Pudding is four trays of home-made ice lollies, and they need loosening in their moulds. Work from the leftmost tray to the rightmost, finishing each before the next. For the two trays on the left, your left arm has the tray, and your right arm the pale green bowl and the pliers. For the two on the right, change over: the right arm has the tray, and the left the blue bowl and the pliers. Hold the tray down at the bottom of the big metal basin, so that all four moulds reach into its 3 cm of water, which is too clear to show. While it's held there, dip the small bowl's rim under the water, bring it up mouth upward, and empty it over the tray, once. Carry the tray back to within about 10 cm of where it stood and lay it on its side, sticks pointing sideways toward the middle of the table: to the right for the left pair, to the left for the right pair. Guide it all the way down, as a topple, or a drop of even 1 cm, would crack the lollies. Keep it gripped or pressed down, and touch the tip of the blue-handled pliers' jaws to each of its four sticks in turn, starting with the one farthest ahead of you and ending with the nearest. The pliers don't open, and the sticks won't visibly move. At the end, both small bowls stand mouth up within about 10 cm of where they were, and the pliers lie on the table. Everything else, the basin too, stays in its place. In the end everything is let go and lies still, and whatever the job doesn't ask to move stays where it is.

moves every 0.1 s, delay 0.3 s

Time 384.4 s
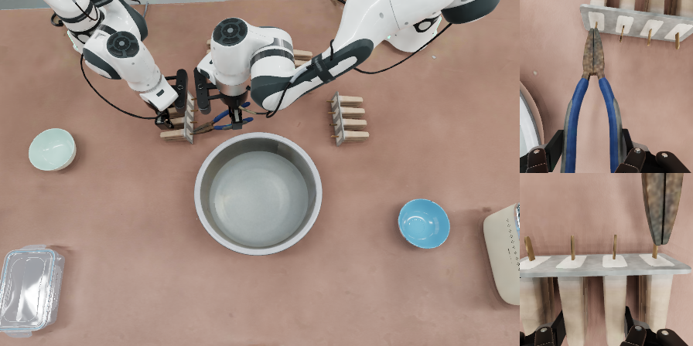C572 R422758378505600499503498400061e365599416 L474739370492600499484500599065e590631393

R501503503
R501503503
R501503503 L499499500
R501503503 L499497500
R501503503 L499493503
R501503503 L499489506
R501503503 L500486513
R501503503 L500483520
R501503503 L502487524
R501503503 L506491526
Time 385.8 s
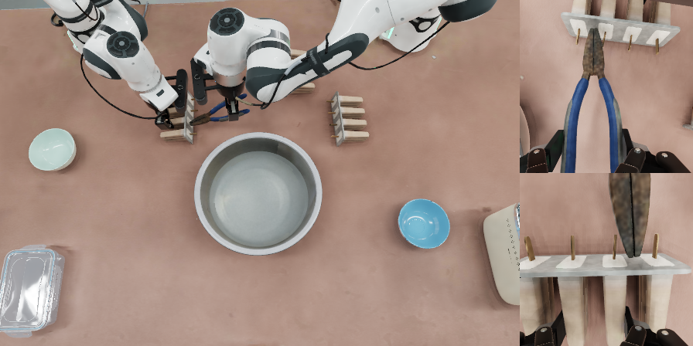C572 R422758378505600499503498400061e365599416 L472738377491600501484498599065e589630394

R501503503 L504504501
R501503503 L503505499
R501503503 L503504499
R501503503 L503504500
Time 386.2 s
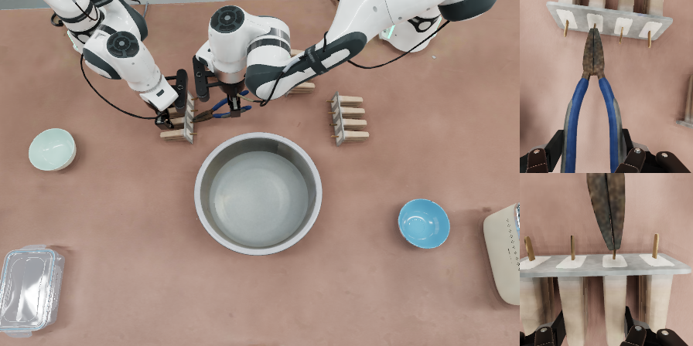C572 R422758378505600499503498400061e365599416 L473739380492600501484498599065e589630394

R501503503 L504504500
R501503503 L503503501
R501503503 L503503501
R501503503 L504502501
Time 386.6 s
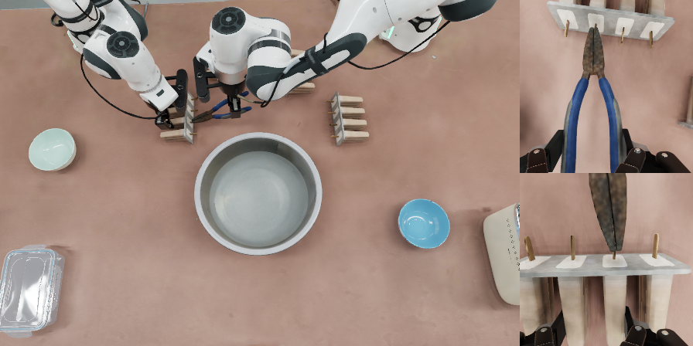C572 R422758378505600499503498400061e365599416 L473740379492600501484498599065e589630394

R501503503 L504502501
R501503503 L504502500
R501503503 L504501500
R501503503 L503500500
R501503503 L503499500
R501503503 L503499500
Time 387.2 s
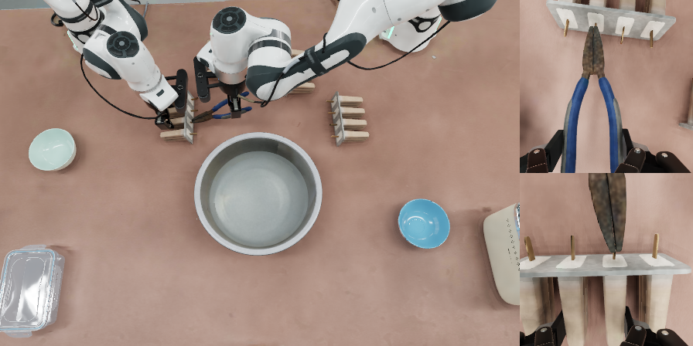C572 R422758378505600499503498400061e365599416 L473741379491600500484498599065e589630394

R501503503 L503499500
R501503503 L502498500
R501503503 L501498500
R501503503 L500498500
R501503503 L499498500
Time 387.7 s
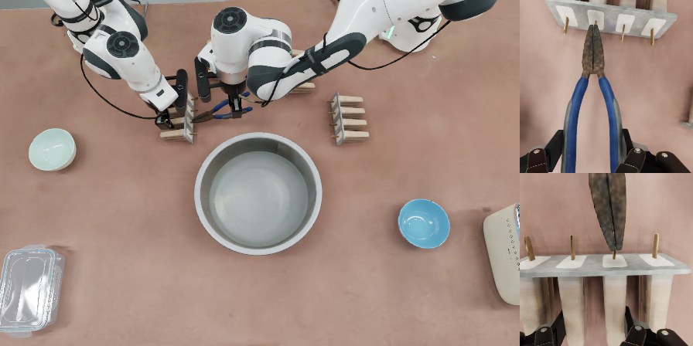C572 R422758378505600499503498400061e365599416 L474741380492600500484499599065e589630395

R501503503 L499498500
R501503503 L499498500
R501503503 L499498500
R501503503 L499498500
R501503503 L499498500
R501503503
R501503503
R501503503
R501503503
R501503503
R501503503
R501503503
R501503503 L499498500
R501503503 L499496500
R501503503 L500492504
R501503503 L500489506
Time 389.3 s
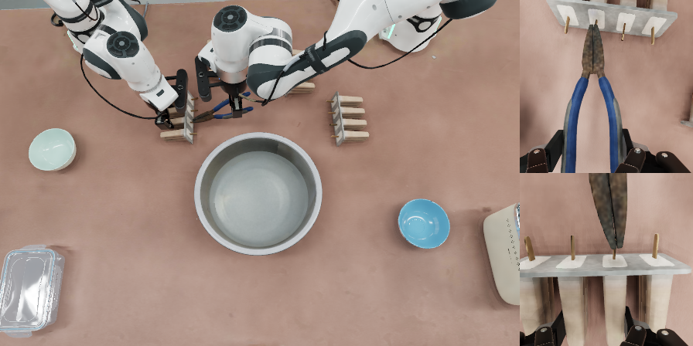C572 R422758378505600499503498400061e365599416 L474741380492600499484500599065e589629395

R501503503 L501488514
R501503503 L503489520
R501503503 L505494524
R501503503 L507500526
R501503503 L508505521
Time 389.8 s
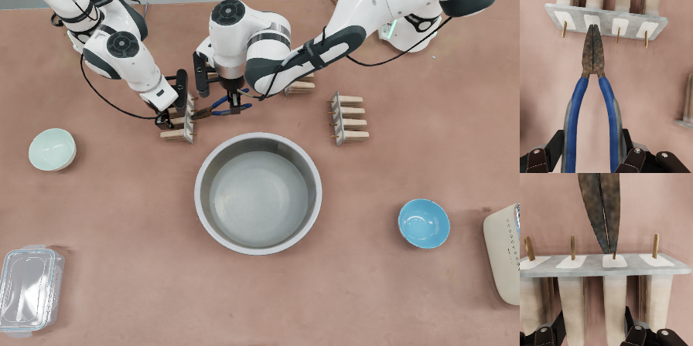C572 R422758378505600499503498400061e365599416 L473737382492600498484500599065e589628396

R501503503 L507509515
R501503503 L504511508
R501503503 L501512504
R501503503 L500512501
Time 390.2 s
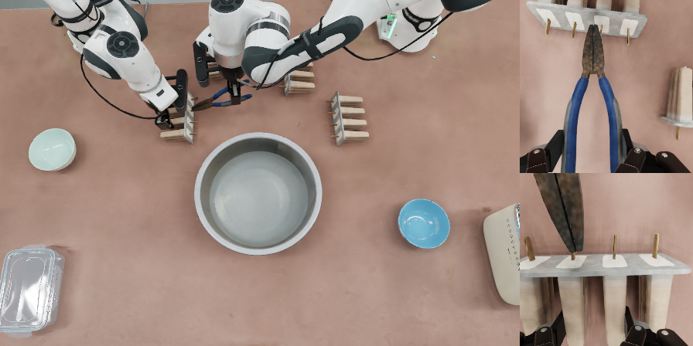C572 R422758378505600499503498400061e365599416 L474738389493600499484500599065e589627397

R501503503 L499513500
R501503503 L498512500
R501503503 L496511500
R501503503 L495509500
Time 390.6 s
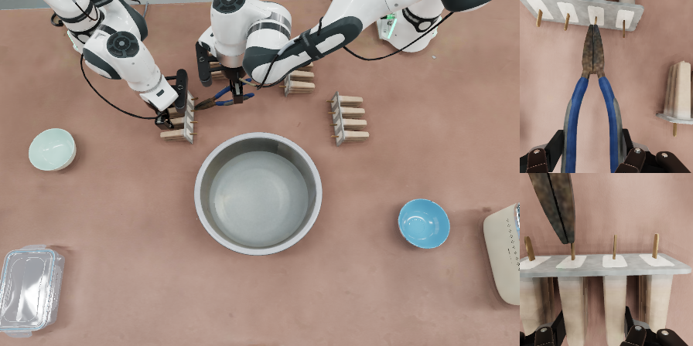C572 R422758378505600499503498400061e365599416 L475740390494600500484499599065e589627397

R501503503 L495508500
R501503503 L495508501
R501503503 L495508501
R501503503 L496508500
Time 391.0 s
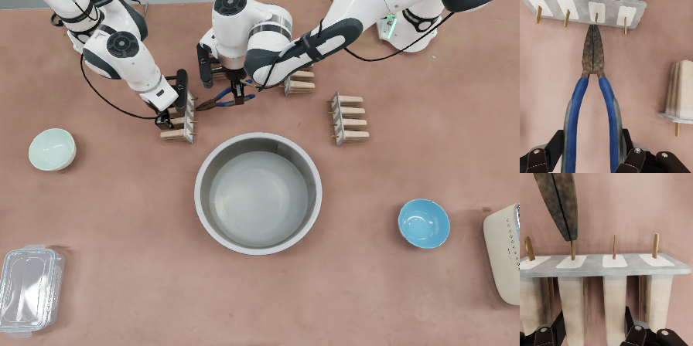C572 R422758378505600499503498400061e365599416 L476740390494600500484499599065e589627397

R501503503 L497506500
R501503503 L499505501
R501503503 L500503501
R501503503 L500503501
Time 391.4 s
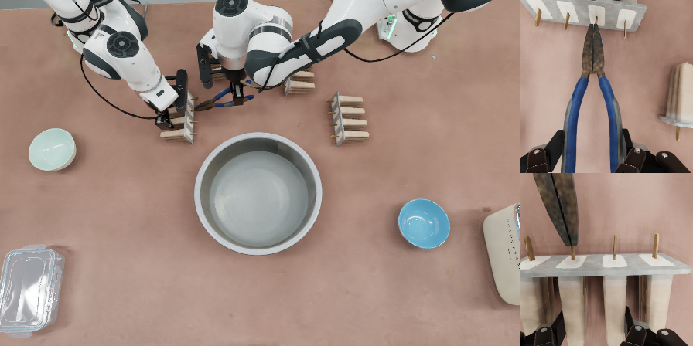C572 R422758378505600499503498400061e365599416 L475741390492600499484499599065e589627397

R501503503 L500502501
R501503503
R501503503
R501503503
